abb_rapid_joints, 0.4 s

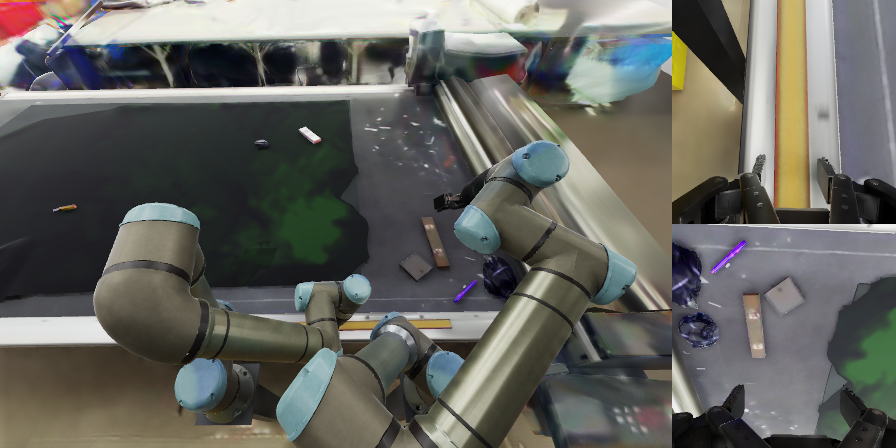R joints 45 -128 111 -95 -69 -42, 374 -356 423, 48 2 -88, -2 100 1, 88. L joints 10 -82 132 -124 -88 10, 198 1 11, 0 29 -96, 100 0 0, 50. Camera -109 -38 974, 62 1 -78, -1 -100 -2
T_ROB_R: MoveAbsJ [44.8,-127.6,111.2,-94.6,-69.4,-41.6], vmax, fine, tool0;
T_ROB_R: g_MoveTo 87.6;
T_ROB_L: MoveAbsJ [10.0,-81.6,131.6,-124.2,-87.9,10.2], vmax, fine, tool0;
T_ROB_L: g_MoveTo 49.6;

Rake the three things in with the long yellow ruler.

T_ROB_L: MoveAbsJ [9.8,-82.1,131.6,-124.2,-87.8,10.0], vmax, fine, tool0;
T_ROB_L: g_MoveTo 8.2;
